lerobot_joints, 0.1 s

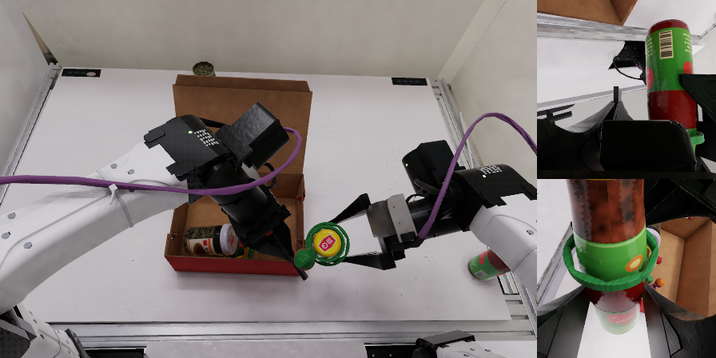R joints 10 72 56 -71 -74 -103, 176 -117 200, -16 94 -29, 94 24 26, 52. L joints -50 99 92 -65 26 -80, 164 -46 198, -15 -49 -86, 48 -80 37, 5. Camera -1 5 702, 51 -4 -86, -2 -100 4
{"right_j1.pos": 10.3, "right_j2.pos": 71.9, "right_j3.pos": 55.8, "right_j4.pos": -71.1, "right_j5.pos": -73.7, "right_j6.pos": -103.3, "right_grip.pos": 58, "left_j1.pos": -49.6, "left_j2.pos": 99.2, "left_j3.pos": 91.8, "left_j4.pos": -64.6, "left_j5.pos": 25.8, "left_j6.pos": -80.1, "left_grip.pos": 6}

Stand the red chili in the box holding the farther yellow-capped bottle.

{"right_j1.pos": 10.3, "right_j2.pos": 71.9, "right_j3.pos": 55.8, "right_j4.pos": -71.1, "right_j5.pos": -73.7, "right_j6.pos": -103.3, "right_grip.pos": 12, "left_j1.pos": -49.4, "left_j2.pos": 99.9, "left_j3.pos": 91.1, "left_j4.pos": -62.9, "left_j5.pos": 25.9, "left_j6.pos": -79.9, "left_grip.pos": 0}
